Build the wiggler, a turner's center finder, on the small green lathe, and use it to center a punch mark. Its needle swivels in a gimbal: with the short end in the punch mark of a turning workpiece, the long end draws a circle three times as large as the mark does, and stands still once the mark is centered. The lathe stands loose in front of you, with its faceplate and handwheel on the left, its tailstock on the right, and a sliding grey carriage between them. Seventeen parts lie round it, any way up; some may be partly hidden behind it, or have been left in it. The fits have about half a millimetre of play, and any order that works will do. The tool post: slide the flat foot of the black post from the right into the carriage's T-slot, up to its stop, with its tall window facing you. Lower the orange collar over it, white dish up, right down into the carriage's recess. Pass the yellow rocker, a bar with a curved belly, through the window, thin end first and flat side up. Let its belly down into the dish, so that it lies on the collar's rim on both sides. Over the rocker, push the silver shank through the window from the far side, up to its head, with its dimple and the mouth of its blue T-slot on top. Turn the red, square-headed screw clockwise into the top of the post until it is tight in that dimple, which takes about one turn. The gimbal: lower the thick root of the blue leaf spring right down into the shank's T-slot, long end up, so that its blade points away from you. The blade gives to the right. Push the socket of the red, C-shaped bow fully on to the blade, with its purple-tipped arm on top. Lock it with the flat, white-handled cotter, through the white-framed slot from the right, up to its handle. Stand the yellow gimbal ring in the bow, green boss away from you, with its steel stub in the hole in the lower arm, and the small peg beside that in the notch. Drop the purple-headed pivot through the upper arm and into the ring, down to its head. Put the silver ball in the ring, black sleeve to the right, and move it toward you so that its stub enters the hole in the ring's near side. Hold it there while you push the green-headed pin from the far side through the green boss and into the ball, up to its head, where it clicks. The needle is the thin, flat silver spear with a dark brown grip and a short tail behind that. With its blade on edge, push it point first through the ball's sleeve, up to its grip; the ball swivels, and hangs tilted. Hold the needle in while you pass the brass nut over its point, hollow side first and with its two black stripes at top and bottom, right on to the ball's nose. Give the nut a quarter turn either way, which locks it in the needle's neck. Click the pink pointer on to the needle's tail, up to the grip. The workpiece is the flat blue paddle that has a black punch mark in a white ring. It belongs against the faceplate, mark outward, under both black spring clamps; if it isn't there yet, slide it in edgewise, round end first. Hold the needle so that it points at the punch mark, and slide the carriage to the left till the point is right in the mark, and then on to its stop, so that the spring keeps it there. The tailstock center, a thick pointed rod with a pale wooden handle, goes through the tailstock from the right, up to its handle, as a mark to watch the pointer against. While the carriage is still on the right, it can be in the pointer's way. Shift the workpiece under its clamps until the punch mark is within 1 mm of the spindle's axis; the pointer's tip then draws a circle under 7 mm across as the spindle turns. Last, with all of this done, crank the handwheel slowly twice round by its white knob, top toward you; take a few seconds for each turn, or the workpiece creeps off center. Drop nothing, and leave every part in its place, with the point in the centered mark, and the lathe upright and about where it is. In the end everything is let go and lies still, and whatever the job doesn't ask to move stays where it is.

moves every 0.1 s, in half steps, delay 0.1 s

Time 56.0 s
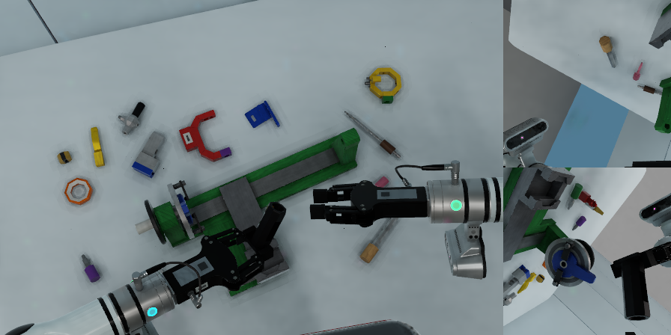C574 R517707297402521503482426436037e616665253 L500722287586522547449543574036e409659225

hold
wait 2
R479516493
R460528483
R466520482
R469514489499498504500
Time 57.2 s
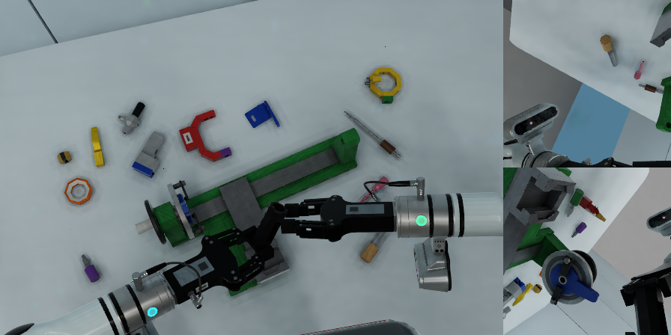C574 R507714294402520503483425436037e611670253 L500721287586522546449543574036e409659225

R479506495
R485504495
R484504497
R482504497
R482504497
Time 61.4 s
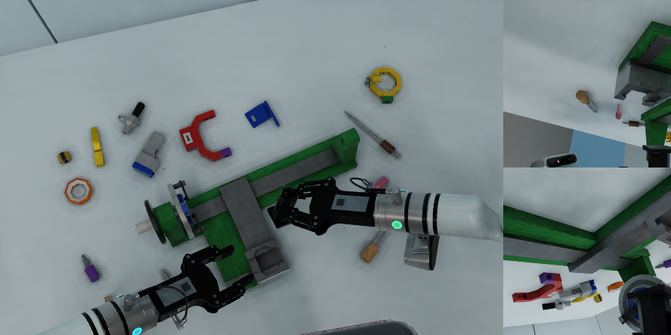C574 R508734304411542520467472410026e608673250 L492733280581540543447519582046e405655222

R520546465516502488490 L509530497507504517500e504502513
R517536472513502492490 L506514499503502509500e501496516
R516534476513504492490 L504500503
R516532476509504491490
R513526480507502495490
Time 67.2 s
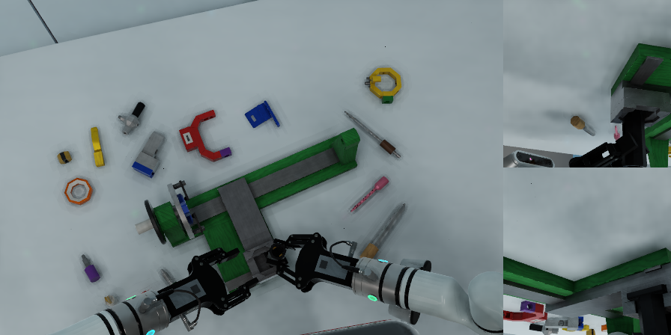C574 R504749287418548531464499407026e599677228 L494738280577547543447510584046e405655224

hold
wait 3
R498500500502502500490
hold
hold
hold
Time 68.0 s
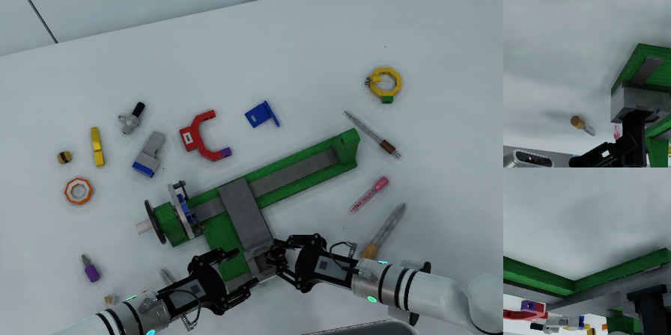C574 R504749287418548532464500407026e599677228 L494738280577547543447510584046e405655224

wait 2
R496500499
R496500497
R494500497
R494500497
R492500497
R490500496
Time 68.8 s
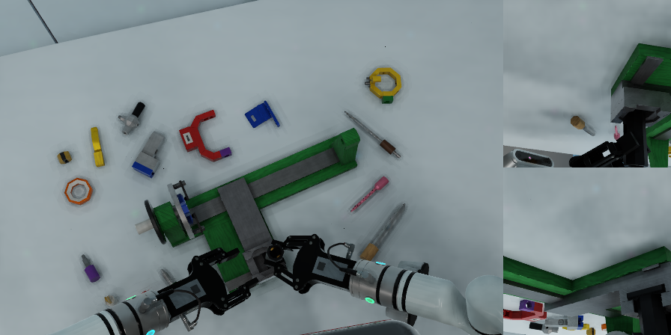C574 R503749287418548532464500407026e598677228 L494738280577547543447510584046e405655224

R488500496e505500507
R489500494e505500507
R494500497
R494500497
R492500497
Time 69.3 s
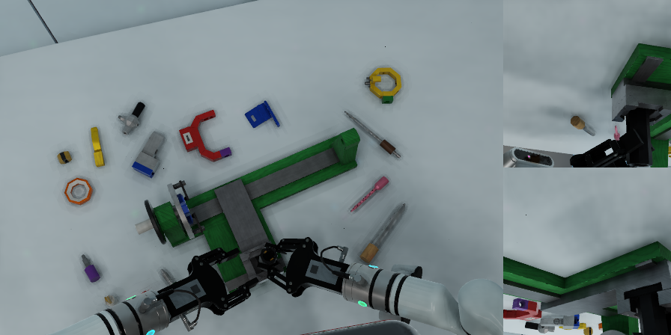C574 R501749286418548532463499407026e598677228 L494738280577547543447510584046e405655224

R490500496
R489500494
R492500497
hold
hold
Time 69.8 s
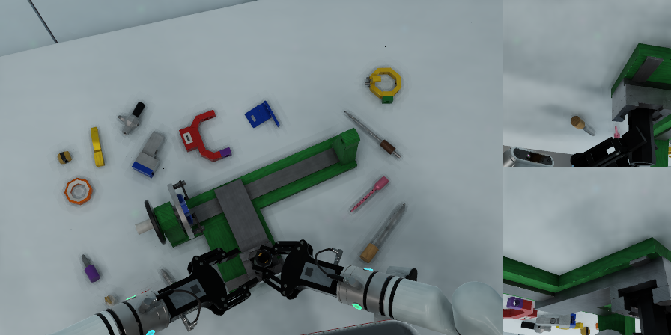C574 R499749285418548532464500407026e598678228 L494738280577547543447510584046e405655224

hold
R496500499
R494500497
R492500497
R490500496
R490500496
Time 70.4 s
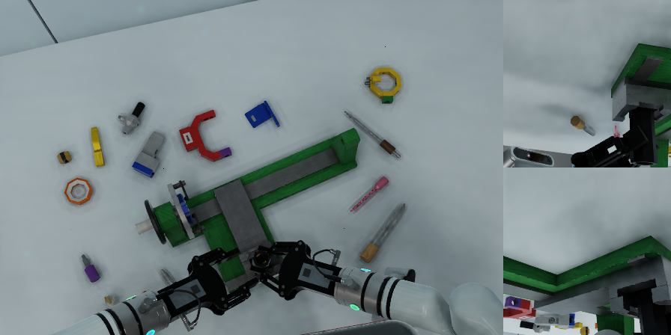C574 R498749284418548532464500407026e597678228 L494738280577547543447510584046e405655224

R500500500
R500500500
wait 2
R500500500500500500514 L490496500489490494500
R500500500500500500511 L480494499479478491500
R500500500500500500508 L474494498475474492504
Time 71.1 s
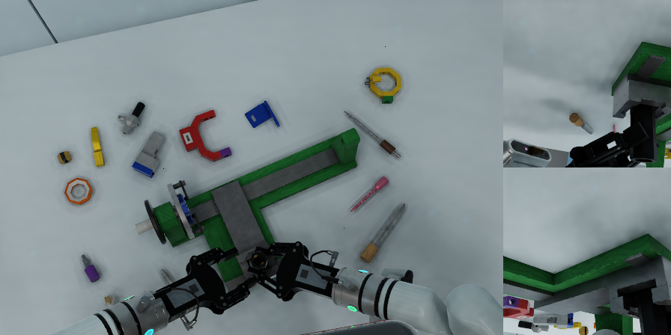C574 R497749284418548532464500407035e598677228 L492737280576547545442518579046e405654222

L474494498473474492500
R522486491 L472494500475474492505
R546472481 L472494500475474490500
R561466475501490504500 L476494500477476490500
R563464474503482509500 L478494500479480493500
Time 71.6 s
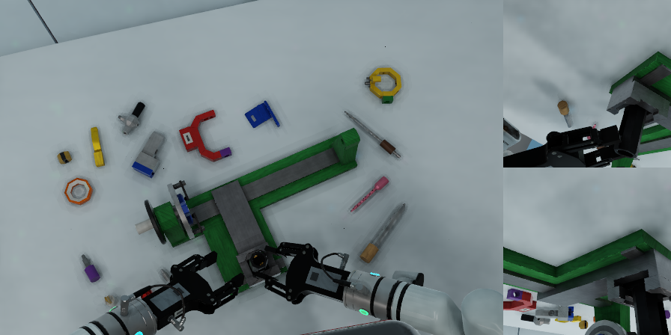C574 R503743281416546530467500406035e602674226 L486735280569552550429540557051e402650217

R552468482503484509500 L482496499483484495500
R547466475502482511500 L482496499485484495500e495492479
R550460476506478513500 L482494499481480493500e496492475
R548466479504478511500 L482498497485484495500
R548464479504478511500 L482498499485484495500
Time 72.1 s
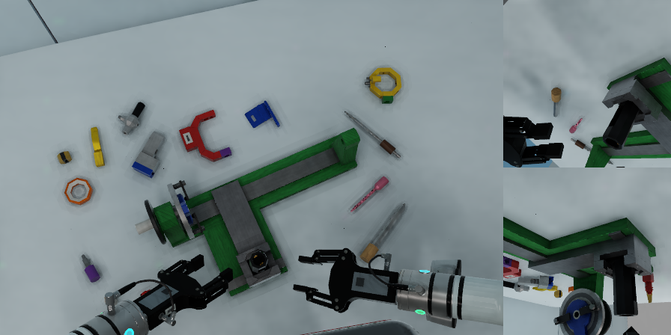C574 R515733276408535516483501401035e610669227 L482734280564556552424552538051e400647214

R552456478506476511500 L480496499481482493500
R548464481505478509500 L482494499483484493500
R526482492503488505500 L480494499481482493500
R510496500 L478494500477476490500
L473494502477474492500
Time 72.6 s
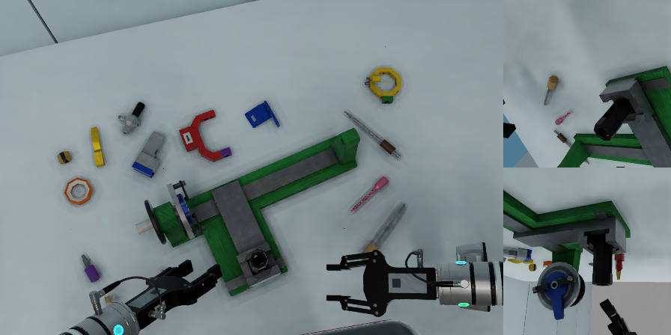C574 R523727273404529505496504400035e614667233 L478733279560561552423562517051e399643212

L474494500475474492500
L474496500475474490500
L471498501477474490500
L473496502477474490500
L473496502475474490500
